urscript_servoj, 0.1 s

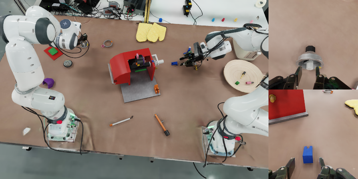R joints -29 37 37 -124 56 143 -136, 529 -294 39, -1 78 -62, 100 0 -2, 50. L joints -7 23 6 -132 2 180 -45, 623 522 66, 39 3 -92, 61 -76 23, 29. Camera -283 28 1110, 44 3 -90, 9 -100 1
servoj([-0.5101, 0.6513, 0.6505, -2.1580, 0.9828, 2.4890, -2.3695]) # right
rq_move(106) # right
servoj([-0.1307, 0.4090, 0.1011, -2.3062, 0.0436, 3.1432, -0.7850]) # left
rq_move(168) # left

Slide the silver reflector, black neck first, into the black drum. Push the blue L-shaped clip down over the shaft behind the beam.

servoj([-0.5143, 0.6494, 0.6546, -2.1633, 0.9816, 2.4893, -2.3731]) # right
rq_move(103) # right
